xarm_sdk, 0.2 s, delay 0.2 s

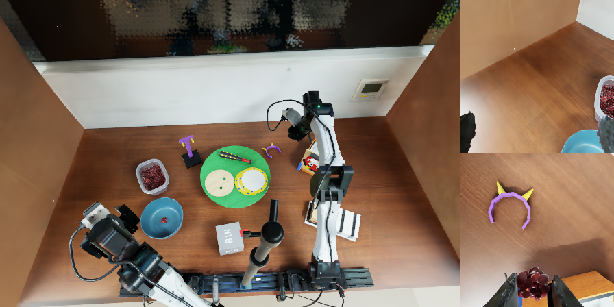R 539 -233 170, 33 17 -93, 66 -75 10, 19. L 128 397 340, 57 69 -45, 77 -64 1, 90. Camera -106 41 1012, 55 0 -83, -3 -100 -2
right.set_servo_cartesian([538.6, -232.7, 170.4, 174.0, -21.3, 43.4])
right.set_gripper_position(167)
left.set_servo_cartesian([128.0, 397.0, 339.6, 179.2, -63.4, 50.9])
left.set_gripper_position(809)

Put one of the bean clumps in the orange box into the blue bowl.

right.set_servo_cartesian([511.0, -102.8, 202.7, 175.0, -24.2, 50.0])
right.set_gripper_position(139)
left.set_servo_cartesian([128.0, 396.9, 339.6, 179.3, -63.4, 50.9])
left.set_gripper_position(811)
